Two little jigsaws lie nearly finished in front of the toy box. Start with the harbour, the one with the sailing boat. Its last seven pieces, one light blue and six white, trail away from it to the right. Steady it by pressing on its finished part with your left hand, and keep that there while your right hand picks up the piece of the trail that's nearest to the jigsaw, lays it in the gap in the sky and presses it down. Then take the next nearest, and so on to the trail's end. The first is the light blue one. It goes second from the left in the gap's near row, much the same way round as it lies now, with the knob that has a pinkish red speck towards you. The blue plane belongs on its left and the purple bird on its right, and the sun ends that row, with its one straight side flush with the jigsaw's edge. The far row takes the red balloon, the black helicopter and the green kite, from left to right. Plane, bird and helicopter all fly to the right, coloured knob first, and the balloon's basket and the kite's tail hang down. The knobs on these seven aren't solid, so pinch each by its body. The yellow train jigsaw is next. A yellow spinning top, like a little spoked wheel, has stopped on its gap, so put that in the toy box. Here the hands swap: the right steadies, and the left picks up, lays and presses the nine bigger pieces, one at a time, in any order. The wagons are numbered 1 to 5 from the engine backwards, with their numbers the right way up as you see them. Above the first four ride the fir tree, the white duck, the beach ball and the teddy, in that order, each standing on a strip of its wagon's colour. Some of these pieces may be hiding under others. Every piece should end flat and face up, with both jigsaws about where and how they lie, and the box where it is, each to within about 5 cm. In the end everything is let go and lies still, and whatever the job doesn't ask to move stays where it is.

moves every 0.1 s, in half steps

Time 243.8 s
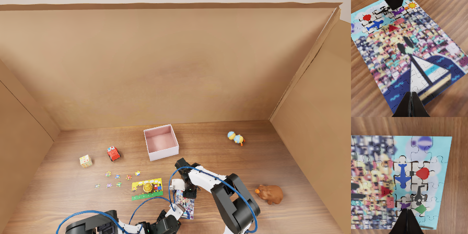C546 R516723325500600500511500599001 L502724301547569555575501434002

R496484506506500502500
R498490504
R500496502
hold
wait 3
R502488506500502500500 L506488500502500494500
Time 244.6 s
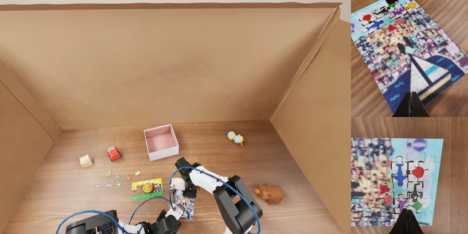C546 R516722325499600502511498599001 L502724301547569555575501434002

R503478510500504500500 L512470503505500488500
R497464522505528510500 L514460505505500486500
R486452537513550521500 L518450505507500482500
R474450539514574531500 L508442504507498482500
R462454536512590539500 L500430504507498482500
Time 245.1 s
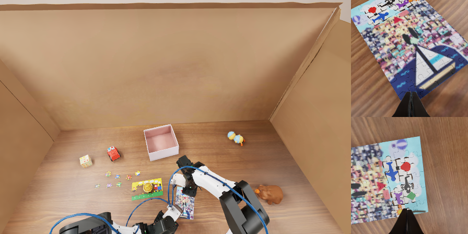C546 R515715328493599508532494594001 L497724299545571554575502434002

R450468527505598548500 L471412523507488484500
R449480513497600554500 L452398544507478484500
R448496497485598557500 L437398565503472486540
R444502489477596561500 L432406577501474490540
R435506485469590564500 L437412587496476494540
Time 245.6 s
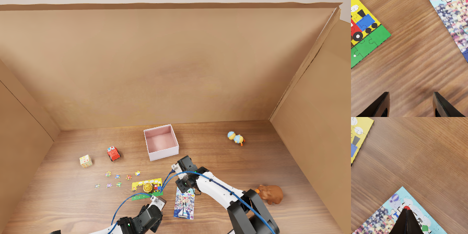C546 R504711333469592525580511559001 L475719305526580554587505450047

R431508480462586568500 L451406600498480492531
R429514476454582570500 L460408612499484490518
R429518472448578571500 L458420616496488492500
R430524468440572571500 L474438611496498492500
R430536462434566569500 L488450608499506490500
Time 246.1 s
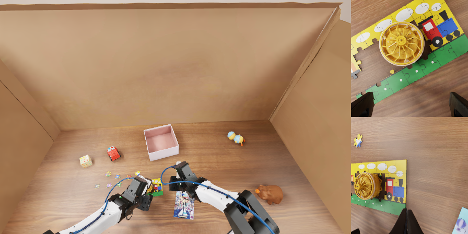C546 R489710333442574532581558513001 L458715320511591541594503467071

R436552455431550556500 L513456589509510488500
R447564449434538545500 L528456576517512489500
R464558454451520525500 L533450562521512489500
R478552461465508512500 L529442562525508489500
R489538473478502505500 L525438561527504489500
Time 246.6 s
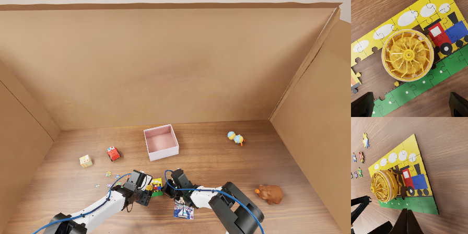C546 R479717327430566526564575481001 L457718323513593534593500463071

R495528482486500501500 L525438559527502489500
R499524484490498499500 L523438559527502489500
R501522486492498500500 L523438559527502489500
R501522488492498498500 L518448547522502491500
R503522486492498498500 L511464527514500495500
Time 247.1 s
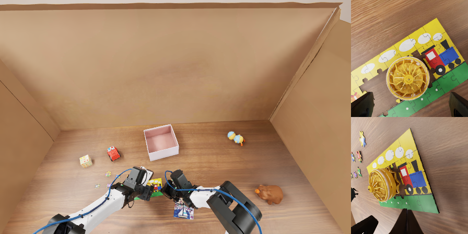C546 R479718327430567524563574478001 L460713329517589542593500463071

R503518488494498498500 L505478514508500496500
R500512492 L504486508
R500506496 L502494504
L502496502
hold
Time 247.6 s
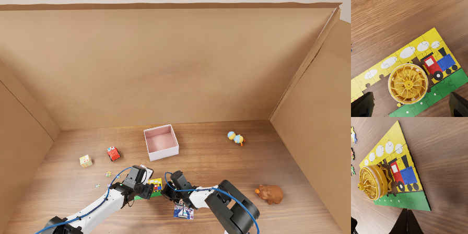C546 R479720325430568522564573477001 L460711330518588544593500463071

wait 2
R498508502 L500506504
R496516502 L500514506
R496522500 L500532508
R500522498498498498500 L496548504496498504500
R500518500 L492560496490498505500
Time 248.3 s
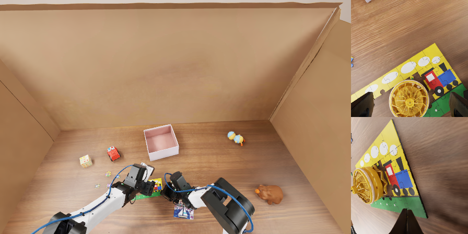C546 R478723325430568522564574477001 L462711335520585549593500463071

R500512500 L489556483488498505500
R502508500 L487556479488498505500
R502506500 L487554477488500505500
R502508500 L485558473486500507500
R502510500 L485558471486500507500
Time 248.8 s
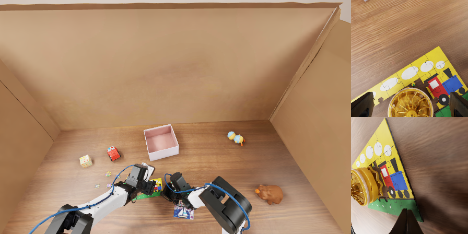C546 R478724325430568522564574477001 L462714337520585549593500463071

R504508498 L487554471488500505500
R504510498498500498500 L487552471488500505500
R504512498 L487554471488500507500
R504512498 L487550471486500507500
R506512498 L486546469486500507500
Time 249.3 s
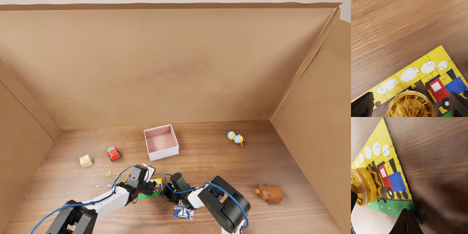C546 R478725325429567522563574478001 L462717337520585549593500463071

R506512496 L486540469488500505500
R506512496 L486538469488500505500
R506512496 L486538469488500505500
R506512496496500494500 L487536471488500505500
R508512496496500494500 L489530477490500505500
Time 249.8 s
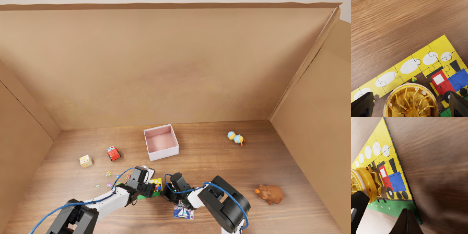C546 R478725325429567522563574478001 L461720335518587546593500463071

R506510498 L493518486494500504500
R504508498498500496505 L496510492
R504508498498500496505 L496504496
R504508498 L498502498
R504508498
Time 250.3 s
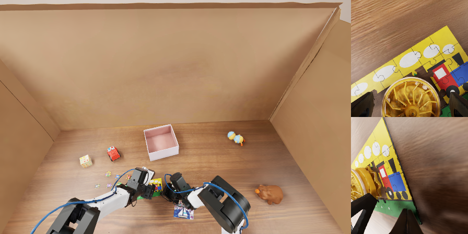C546 R478725325429567521563574477001 L461721334518588545593500463071

R504508498
R504508498
R504508498
R504506498
R504508498
R504508498
R504508498 L500500500500500500474
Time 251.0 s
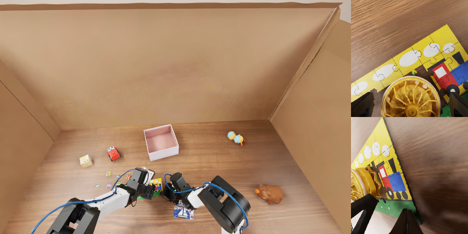C546 R478725325429567521563574477001 L461722333518588545593500463064

R504506498 L500500500500500500474
R504508498 L500500500500500500487
R504506498 L500500500500500500494
R504508498 L500500500500500500495
R504508498 L500500500500500500495
R504508498 L502492502504500498505
R504508498 L502484506506500498500
R504506498 L504472508510500497500
R504506498 L505460512514500495500
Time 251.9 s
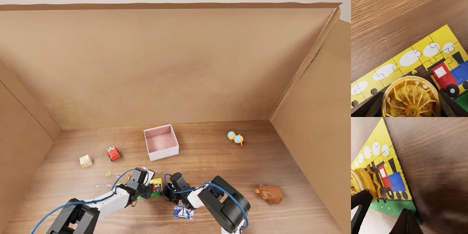C546 R478725325429567521564574477001 L461721333518588545593500463051

R504506498 L505444516512500495500
R504508498 L505436516510500497500
R504508498 L513402549508498496500
R504508498 L523360591514496495500
R504508498 L533346638518494493500
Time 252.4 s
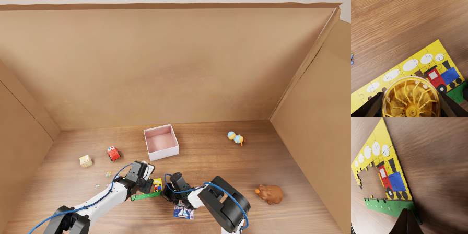C546 R478725325429567521564574477001 L462708338517588544593500463051

R504508498 L532362656514492495500
R504508498 L529402664508492496500
R504508498 L527420668506492498500
R504508498 L529440672506492498500
R504508498 L531454676506492498500
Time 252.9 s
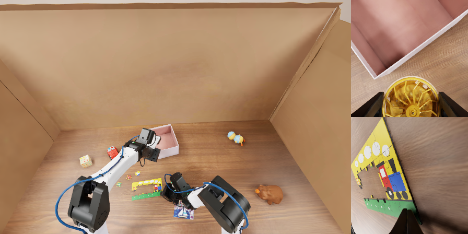C546 R478725325429567521564574477001 L469693371515589544594500467051

R504508498 L529482674506494498500
R504508498 L527504674506494498500
R504508498 L522542655506494498500
R504508498 L521568639508494496500
R504508498 L515586599506496498500
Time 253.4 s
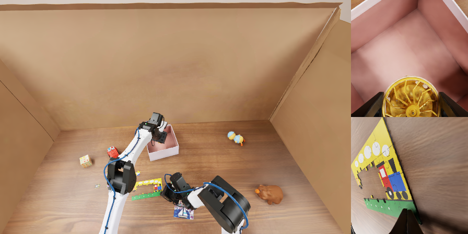C546 R478725325429567521564574477001 L475704402514589543595500470051

R504508498 L510590573506496498500
R504508498 L504572544506496498500
R504508498 L500552536508498496500
R504508498 L497528524508498496500
R504508498 L495528512
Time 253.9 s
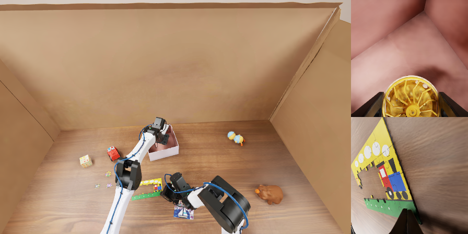C546 R478725325429567521564574477001 L476718409514588545596500470051

R504508498 L494524504
R504508498 L498508508
R504508498 L498504508
R504508498 L498504508
R504508498 L498504508
R504508498 L498504508
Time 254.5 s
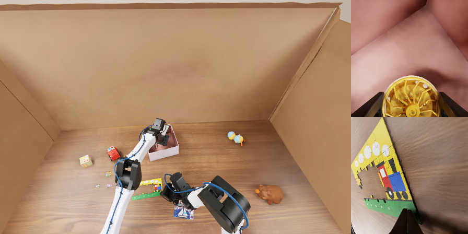C546 R478725325429567521564574477001 L476720409514588545596500470051

R504508498 L496506504
R504508498 L496506504
R504508498 L498506502
R504506498
R504508498
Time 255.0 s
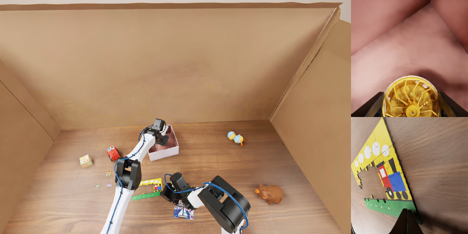C546 R478725325429567521564574477001 L475721409513588545596500471051

R504508498 L502494502
R504508498 L502496502
R504506498 L502496502
R504508498 L502496502
R504508498 L502496502
R504508498 L502494502
R504508498 L502496502
R504508498 L502496502500498500517
R504508498 L502496500500500500517
R504508498 L500496500500500500510
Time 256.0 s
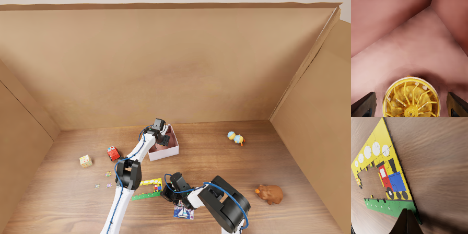C546 R478725325429567521564574477001 L475721410514588546596500471066

R504508498 L500496498
R504508498
R504508498
R504508498 L502480500504500498500
R504508498 L502464502506500498500
R504508498 L500444500
R504508498 L500418500
R504508498 L489362487508498498500
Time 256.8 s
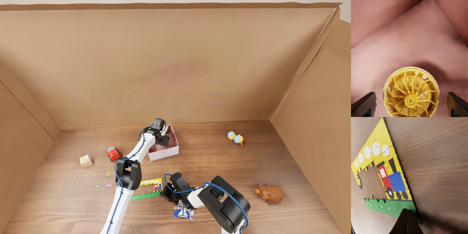C546 R478725325429567521564574477001 L475719407513590542596500471067

R504508498 L479320481514496497500
R504508498 L451324443508494498500
R504508498 L426332416502492500500
R504508498 L402388387490490503474
R504508498 L393444370480488507474
